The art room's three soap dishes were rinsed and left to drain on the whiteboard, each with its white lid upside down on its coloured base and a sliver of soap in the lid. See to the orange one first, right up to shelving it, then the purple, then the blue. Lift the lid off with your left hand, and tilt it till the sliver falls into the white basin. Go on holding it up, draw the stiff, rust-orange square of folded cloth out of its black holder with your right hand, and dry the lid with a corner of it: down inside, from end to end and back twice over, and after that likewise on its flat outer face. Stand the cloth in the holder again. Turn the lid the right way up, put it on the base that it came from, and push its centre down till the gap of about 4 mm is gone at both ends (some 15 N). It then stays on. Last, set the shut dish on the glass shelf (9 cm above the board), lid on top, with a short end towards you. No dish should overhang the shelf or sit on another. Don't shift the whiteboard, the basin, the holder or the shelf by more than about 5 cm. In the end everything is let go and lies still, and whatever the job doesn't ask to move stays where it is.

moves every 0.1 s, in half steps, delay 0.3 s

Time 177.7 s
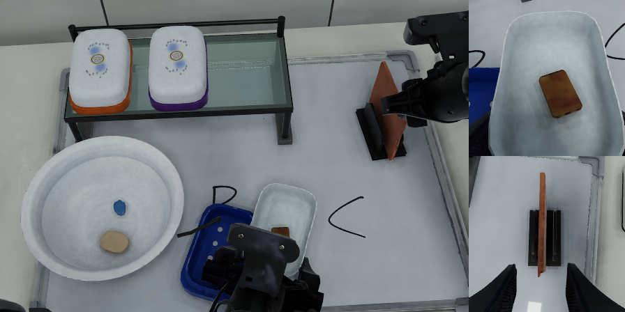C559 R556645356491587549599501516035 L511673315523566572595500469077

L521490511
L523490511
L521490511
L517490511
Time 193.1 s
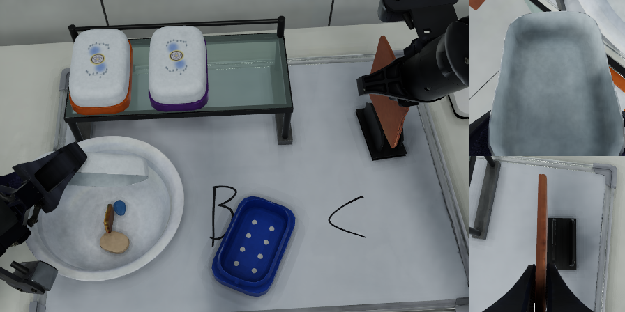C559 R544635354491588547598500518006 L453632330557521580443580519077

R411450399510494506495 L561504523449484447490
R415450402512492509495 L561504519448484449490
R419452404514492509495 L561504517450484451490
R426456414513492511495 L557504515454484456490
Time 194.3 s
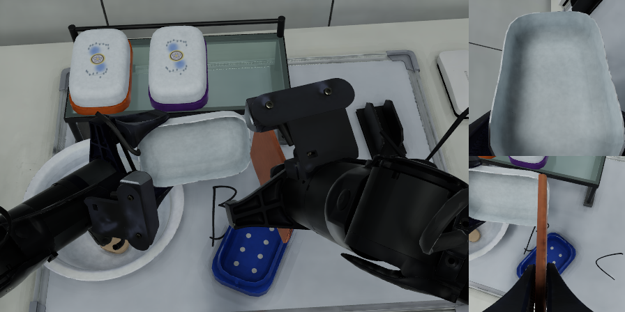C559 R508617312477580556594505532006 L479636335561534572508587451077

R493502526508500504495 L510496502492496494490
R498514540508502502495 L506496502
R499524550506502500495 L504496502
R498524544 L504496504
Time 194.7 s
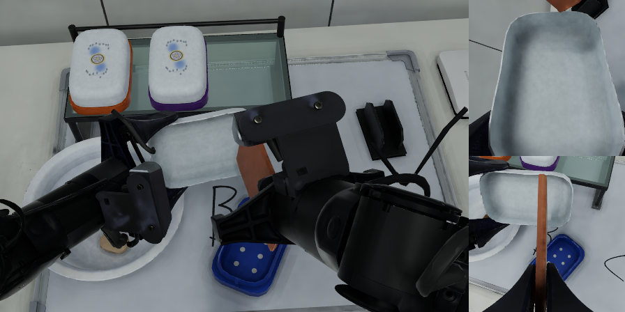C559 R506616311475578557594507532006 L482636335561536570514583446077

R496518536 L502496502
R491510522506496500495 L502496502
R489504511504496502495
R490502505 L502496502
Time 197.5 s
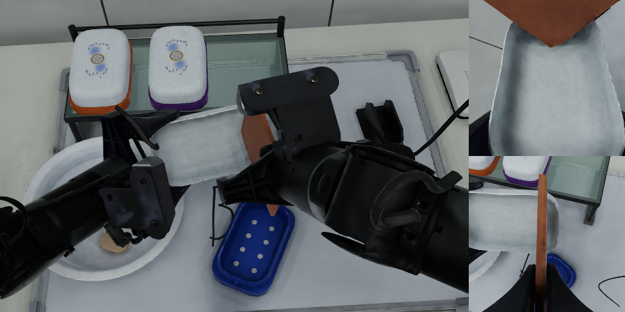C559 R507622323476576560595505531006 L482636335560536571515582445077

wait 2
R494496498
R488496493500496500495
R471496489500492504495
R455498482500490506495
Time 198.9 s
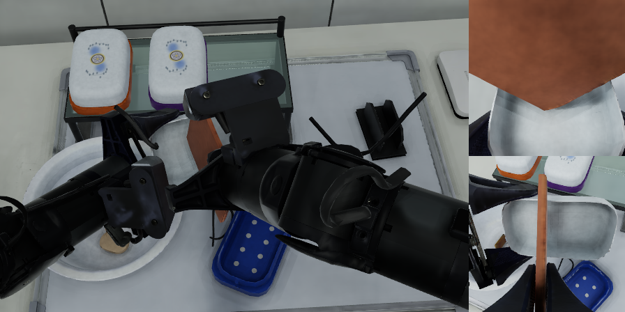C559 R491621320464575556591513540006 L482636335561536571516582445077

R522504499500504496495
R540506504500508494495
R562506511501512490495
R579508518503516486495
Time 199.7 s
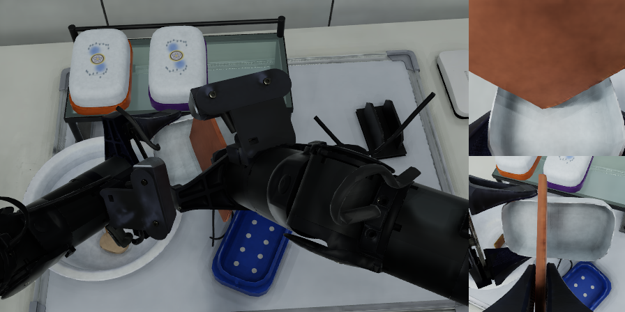C559 R497621321467575558592511538006 L483636335561536571515582445077

R530506502500506492495
R514504495
R491502486498498500495
R473500481498494502495
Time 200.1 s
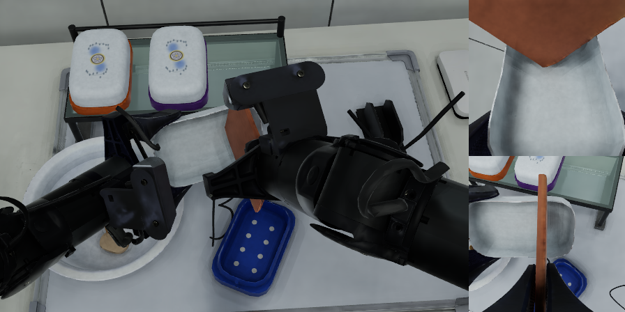C559 R503621324473576560594507533006 L483636335561536571515582445077

R453500478498490506495
R437500473496486508495
R433500473496486510495
R433500475496486510495
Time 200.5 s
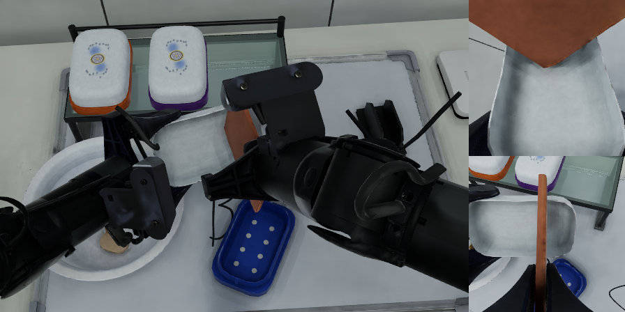C559 R501621323472575559593508535006 L483635335561536571516582445077

R447500479498488508495
R459502484498490506495
R481502489500494504495 L504498498
R496502494500498502495 L504498498
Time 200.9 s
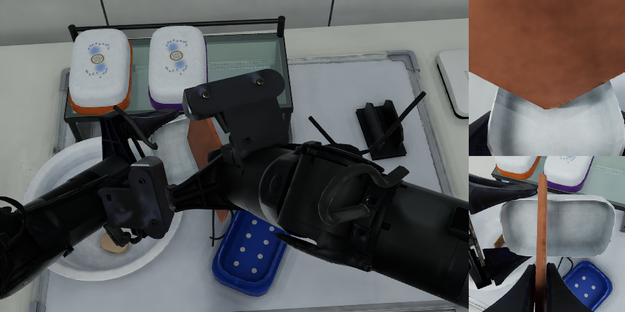C559 R491621320465575556591513540006 L482636335560536571516582445077

R518504501500504498495 L506496498
R538506506500506494495 L504496500
R554508511502510492495 L504498500
R563510515502512490495
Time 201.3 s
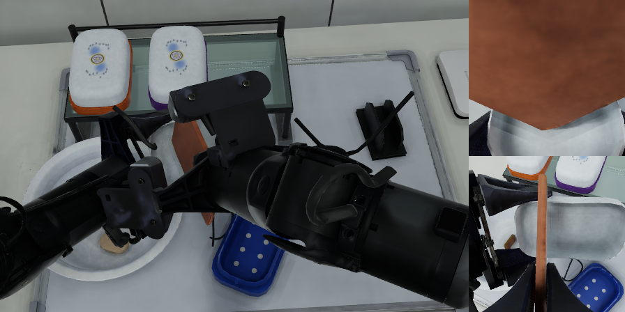C559 R490621320463575555590514541006 L482636335560537571515582445077

R561510517502512490495
R555510515501512490495
R549510512501512490495
R546510510501510490495
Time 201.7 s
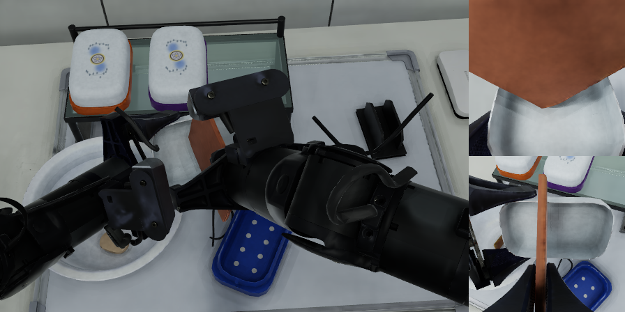C559 R496621321466575557591512539006 L482636335561536571515582445077

R544510510501510490495
R542512508501510490495
R536510506500508492495
R534510506498508492495
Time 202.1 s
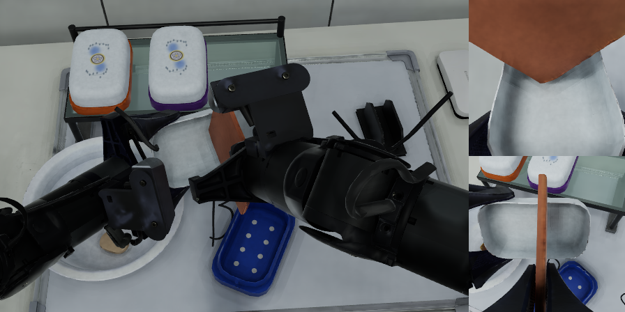C559 R500621323469575559593510536006 L482636335561536571515582445077

R536510506498508492495
R534512506498508492495
R530512502498508492495
R526510499498506492495
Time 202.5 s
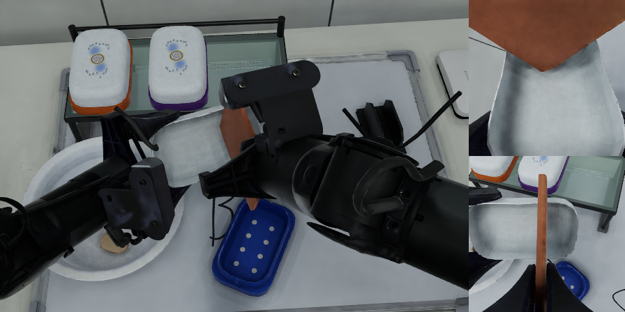C559 R502621324471575560594508534006 L482636335561536571515582445077

R524510499498504492495
R522510499498504494495
R520510499500504494495
R516508499500504496495
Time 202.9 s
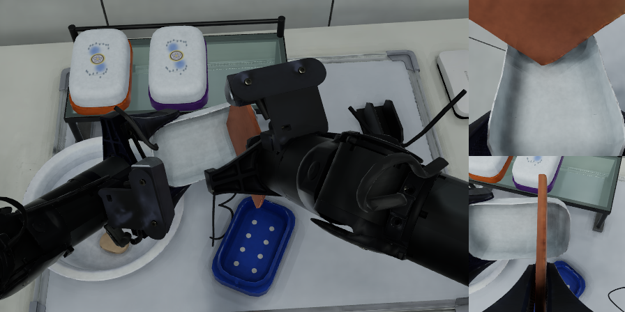C559 R503621325473575560594508533006 L482636335561536571515582445077

R510502499
R502498498
R498496498
R498496498
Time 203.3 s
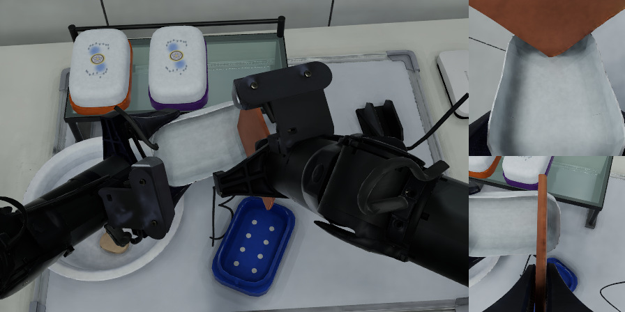C559 R506623325476576560595505531006 L482635335561536571515582445077

R498496498
R496496498
R496498498
hold
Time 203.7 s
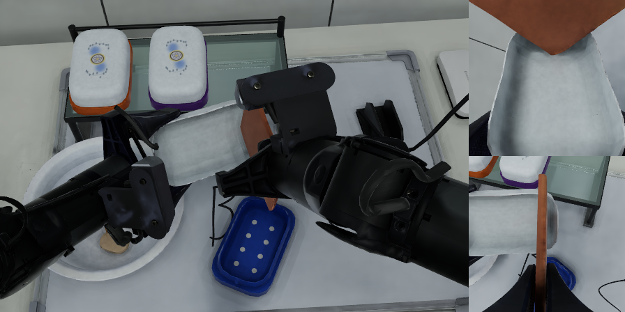C559 R506623325476576560595505531006 L482635335561535571516582446077

hold
R502500504498490504495
R506498508498482508495
R504500506498484508495
R502500506497482512495
R502500508497478514495
R500500506498482510495
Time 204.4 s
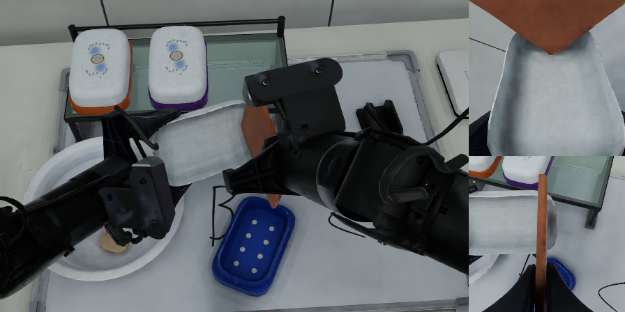C559 R508623326471576558593507536006 L482635335561535571516582446077

R496500504500488508495
R494498502500494504495
R494498502
R494498502
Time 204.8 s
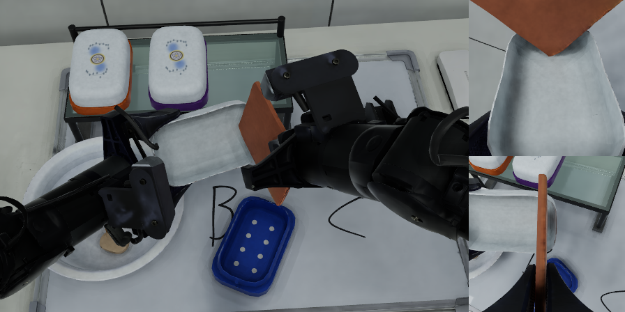C559 R509623326463576554589512543006 L482635335561536571515582445077

R494498502
R494498502
R494498502
hold
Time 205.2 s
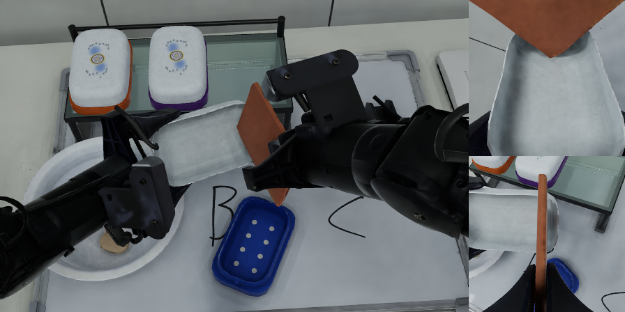C559 R509623326462576554589513544006 L482635335561536571515582445077

hold
hold
R494498498
R488498495500498502495
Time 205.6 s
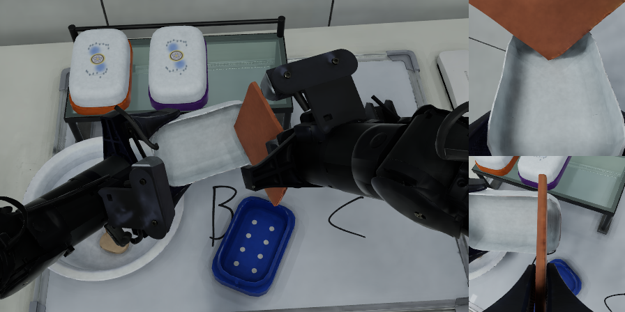C559 R508623327461575554588514544006 L482635335561536571515582445077

R471496487500494504495
R457494482498490508495
R439494475498488510495
R433494471496486510495
R433494471498486510495
R437494475498486510495
R451496480498490508495
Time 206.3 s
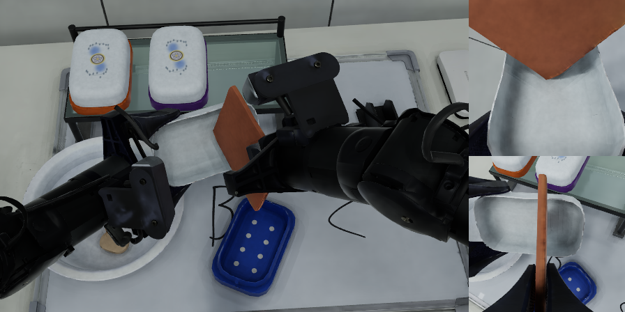C559 R500622324455574551585518550006 L482635335561536571515582445077

R463498484498492504495
R484500493
R500502500500500498495
R522504507500504496495
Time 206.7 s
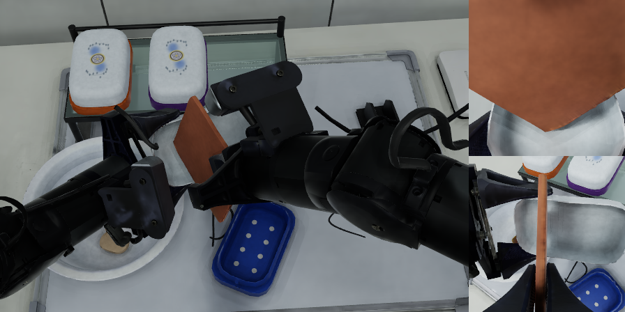C559 R492621321449572547581522554006 L482635335561536571515582445077

R537506514500510494495
R553508521502512490495
R559510523503514488495
R557512521501512488495
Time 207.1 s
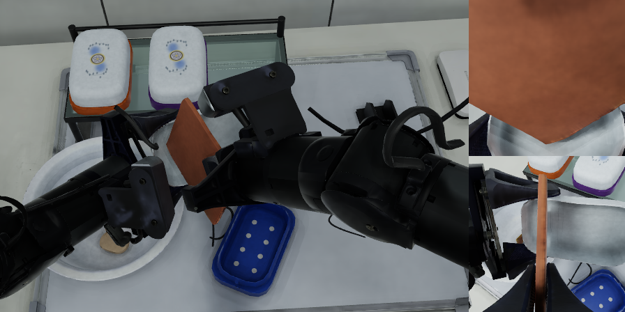C559 R493621321449572547581522554006 L482636335561536571515582445077

R551514517501510490495
R545516514499510490495
R539516512499508490495
R536514510499508490495
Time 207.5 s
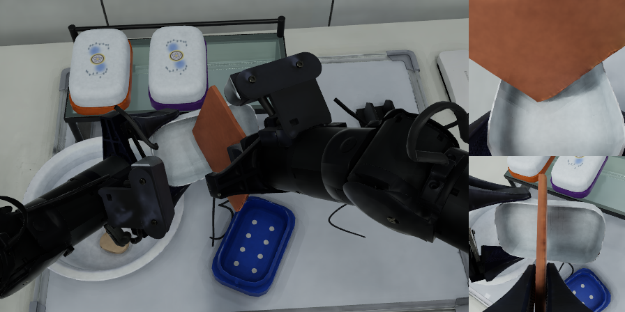C559 R500621325454572551585519549006 L482636335561536571515582445077

R534514510501506490495 L502496498
R530516507501506490495 L502496498
R530516507499506490495 L502496498
R530516507499506490495
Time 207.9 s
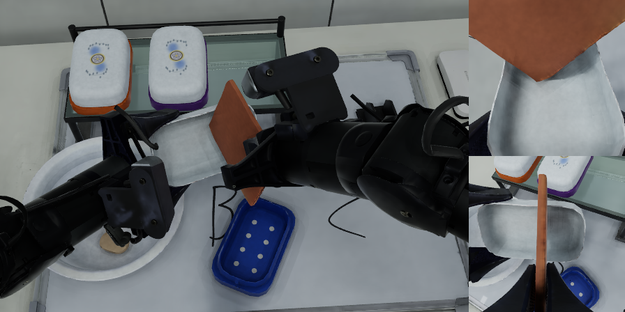C559 R503621326456573553586518547006 L482636335561536571515582445077

R530516507498506492495
R526516505498506492495
R522514505498504492495
R518514503498504492495
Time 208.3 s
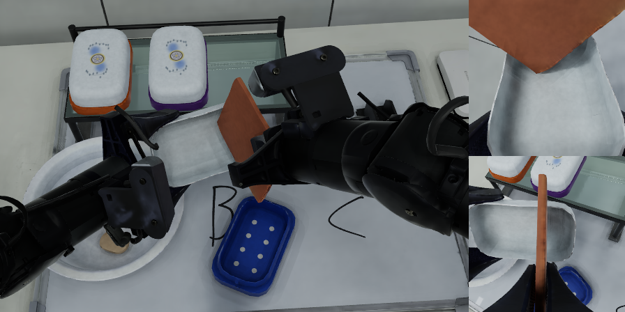C559 R505622327458573554587516546006 L482636335560536571515582445077

R518512503498504494495
R518512501498504494495
R516512501498504494495
R514512501498502494495
R510510501
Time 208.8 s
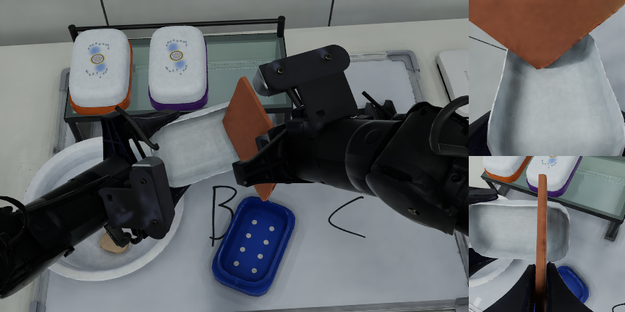C559 R506622327458573554587516546006 L482636335561536571515582445077

R506508500
R502504498
hold
hold
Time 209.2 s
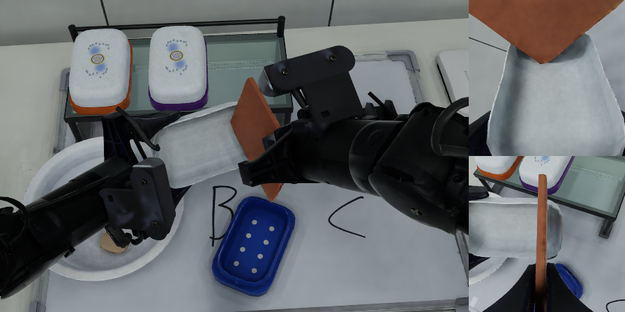C559 R508623328461574554588514545006 L482636335561537571515582445077

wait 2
R502494490
R505488480
R510472460
R513454445500498504495 L498504502
R513448445500494508495 L494506502488490491490
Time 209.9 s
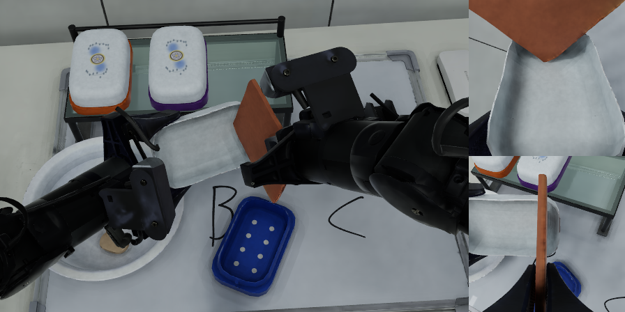C559 R509624327462575554589513544006 L483635335561536571515582445077

R516452455499492510495 L492502502479482479490
R514464469499490512495 L490496499464470462490
R513472479497488514495 L488496495452460450490
R513476489497488516495 L486498493445456443490
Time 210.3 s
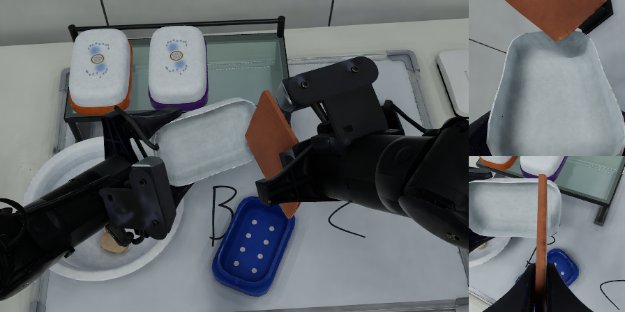C559 R512618320461575553588514545006 L483633335561533571521581445077

R510476493499486518495 L486500491441456439490
R506476496501486520495 L487500487439458439490
R504474498503486522495 L491496486439460437490
R500472502505486522495 L495490484439462437490
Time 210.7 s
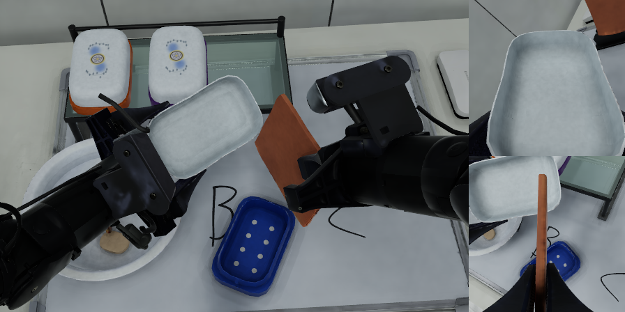C559 R516616317455575548585519549006 L483630334556533576555554436077

R498472502507486522495 L497484486439462435490
R496472506507488522495 L501480484439466435490
R496474508507488522495 L503480482439468437490
R494474510507488524495 L505478480439468437490
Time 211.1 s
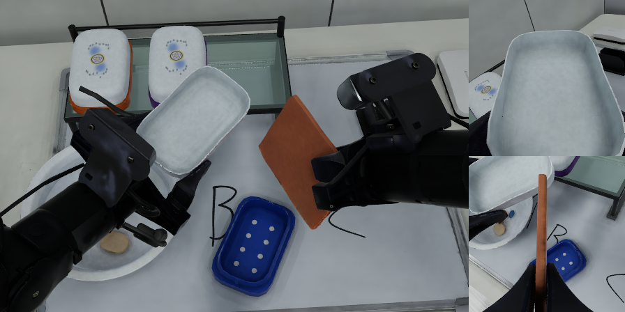C559 R519616317446572543579527555006 L482627331552537577580510441077

R494476510509488524495 L507476478439470439490
R494478508509488522495 L507476476439470439490
R494480508507488522495 L509474474439470441490
R494480506507490522495 L511476475441470443490
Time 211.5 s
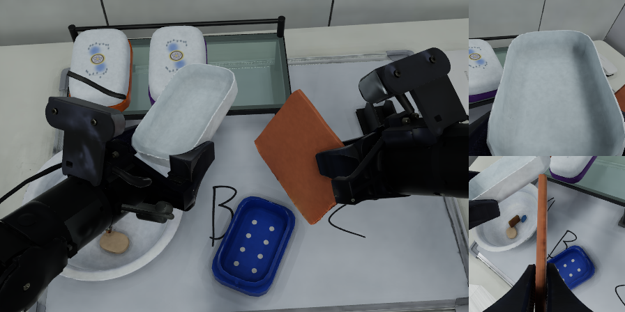C559 R519615319436566540573534560006 L483622329553542574584463461077

R492482506507490522495 L511476475441470445490
R492486508505490520495 L509478476446472449490
R492488508505490518495 L507480476450474453490
R492488508505490518495 L507484480456478460490
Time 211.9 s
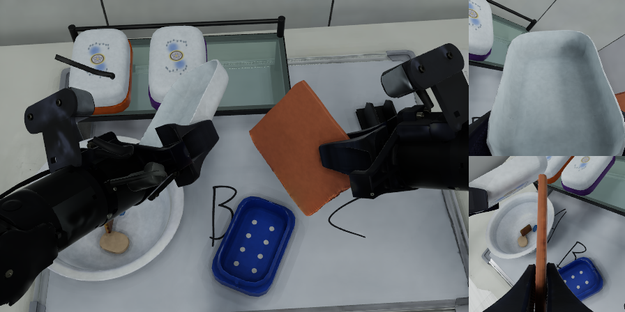C559 R520614320428558539566539564006 L485616325556546569568427493077

R492488506505490518495 L507486480458480462490
R492488506505492516495 L507488484462482466490
R490488505503492514495 L505488484466484468490
R484486507503496512495 L505492488473488479490
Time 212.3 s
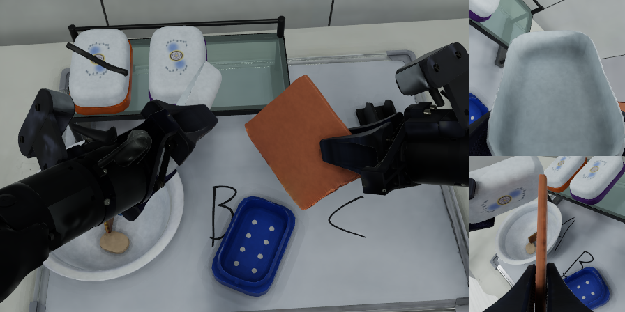C559 R520613321422551537560543568006 L487612322558547567547414520077

R476484509503496510495 L502496490481492485490
R474484509502498508495 L502502494488496493490
R474484509502500506495 L500504496494500500490
R482480509504500506495 L500506496
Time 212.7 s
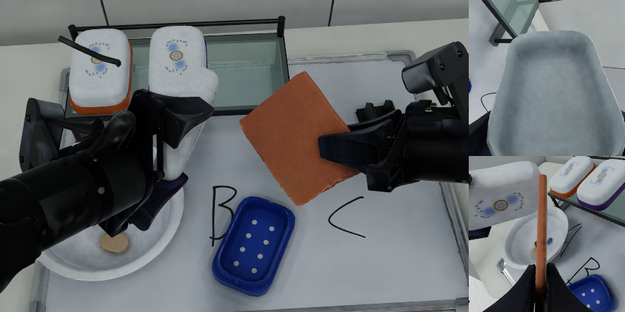C559 R519613322419547535556545570006 L487609320560547565530412536077

R487478511504502506495 L498506496
R490478509504502506495 L498506498
R492478510504502506495 L498504498
R492478510504502506495
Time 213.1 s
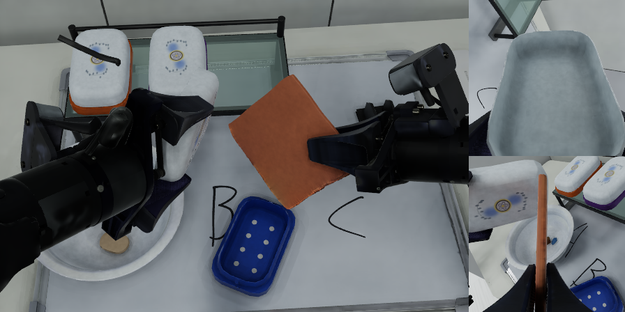C559 R517614322418547533554546570006 L488609320560547564529412538077

R492478510506502506495
R494482508504502504495
R496490504
R498496502
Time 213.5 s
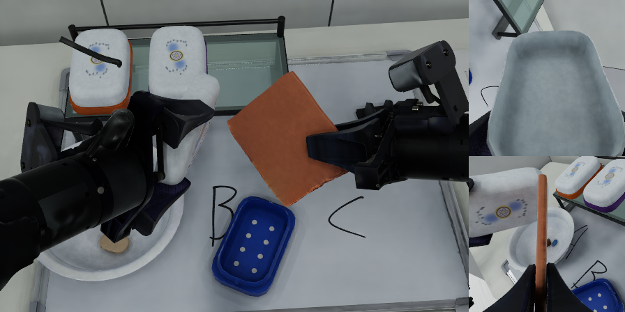C559 R516613322417545534554546570006 L488610319560549563530413538077

hold
hold
hold
R494500502
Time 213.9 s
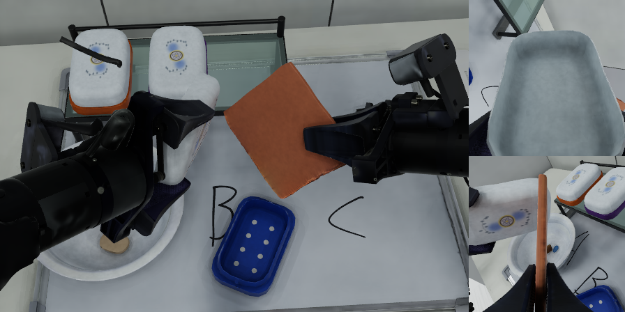C559 R516612323417544535554546570006 L488610319560549563530413538077

R490500503
R490500505
R488500505
R486500507
R488500505
R494500504
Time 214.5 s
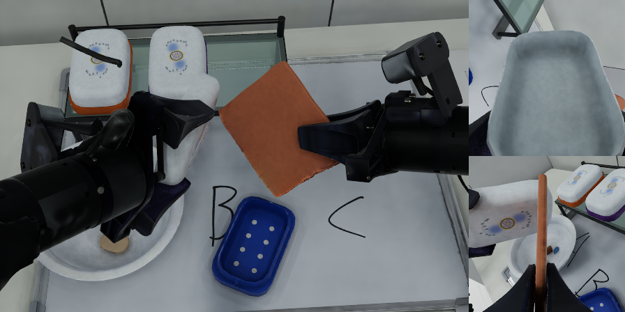C559 R514612324417544535554545571006 L488609319560549563530413538077

hold
hold
hold
R498496492
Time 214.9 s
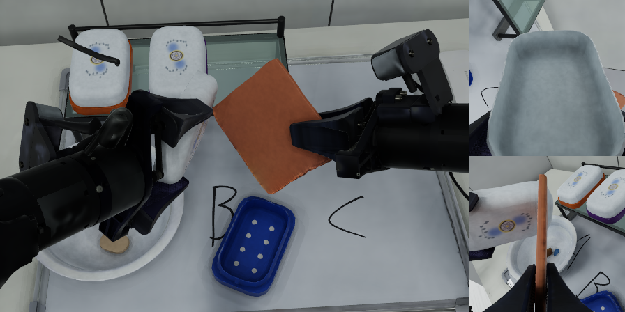C559 R512612324417544535554545571006 L487609320560549563530413539077

R499492486500498502495
R498484466502496502495
R497476448504492504495
R492468429504490504495
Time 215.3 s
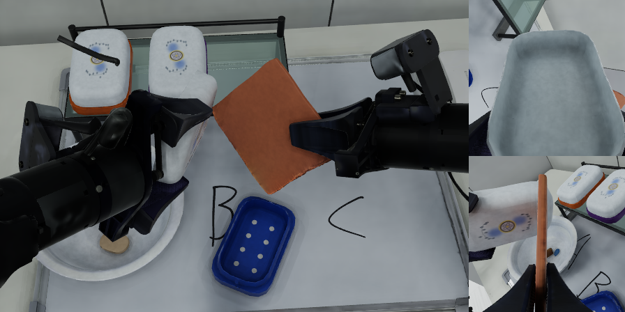C559 R512612324417544535554547570006 L487609320560549564530413539077

R490468419504488502495
R490470417502486502495
R490474421502488502495
R491482437502488502495
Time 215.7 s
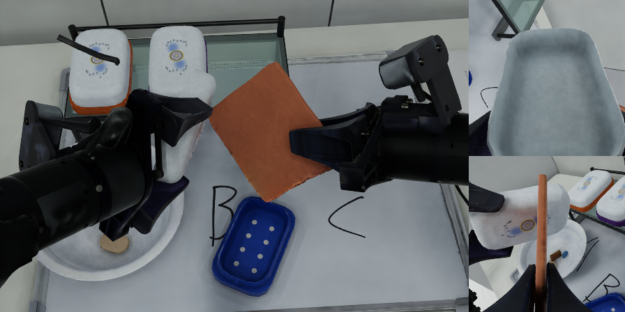C559 R511606317415541534551546573006 L487609320560548564530413538077

R493488450500490500495
R497498476
R498506492500496498495
R503516514500500498495
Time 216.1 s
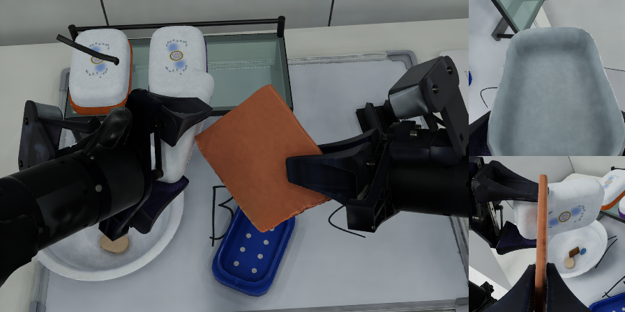C559 R510602308413539531548546575005 L487609320560548564530413538077

R504524534498502496495
R505534554496504496495
R507536566496506496495
R507532566498506496495
